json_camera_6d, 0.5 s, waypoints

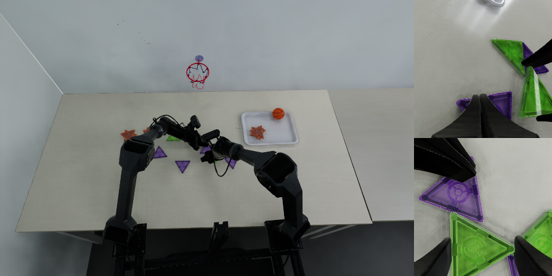R 45 77 1097, -6 20 98, 92 -38 13, 59. L -6 26 1141, 81 37 47, 22 54 -81, 0. Camera 1024, 2 -49 -87
{"right": {"position": [0.045, 0.077, 1.097], "rotation": [-0.396, -0.903, 0.165, 0.917, -0.377, 0.133], "gripper": 0.059}, "left": {"position": [-0.006, 0.026, 1.141], "rotation": [0.548, -0.756, -0.357, 0.222, 0.543, -0.810], "gripper": 0.000}}

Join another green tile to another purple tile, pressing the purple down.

{"right": {"position": [0.015, 0.086, 1.109], "rotation": [-0.530, -0.840, 0.112, 0.842, -0.506, 0.186], "gripper": 0.053}, "left": {"position": [-0.006, 0.026, 1.141], "rotation": [0.549, -0.759, -0.349, 0.226, 0.536, -0.813], "gripper": 0.000}}
